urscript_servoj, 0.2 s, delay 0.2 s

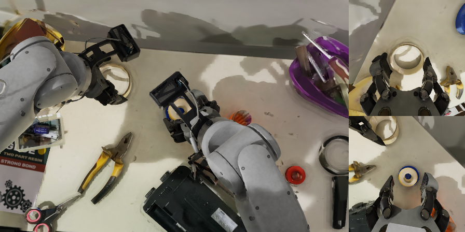R joints -79 -85 63 -96 -84 -14 58, 415 -1 44, 46 43 -77, 67 -74 -1, 72. L joints 40 -59 -28 -71 43 -20 -52, 476 154 15, 22 -30 -93, -81 -59 0, 86. Camera 224 3 925, 20 1 -98, 5 -100 0
servoj([-1.3801, -1.4879, 1.1024, -1.6790, -1.4672, -0.2451, 1.0067]) # right
rq_move(102) # right
servoj([0.7039, -1.0258, -0.4942, -1.2472, 0.7536, -0.3536, -0.9013]) # left
rq_move(73) # left

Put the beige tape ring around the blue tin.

servoj([-1.3451, -1.4206, 1.1550, -1.8578, -1.3179, -0.3797, 1.2447]) # right
rq_move(101) # right
servoj([0.7002, -1.0152, -0.5051, -1.3362, 0.7269, -0.3051, -0.9697]) # left
rq_move(160) # left
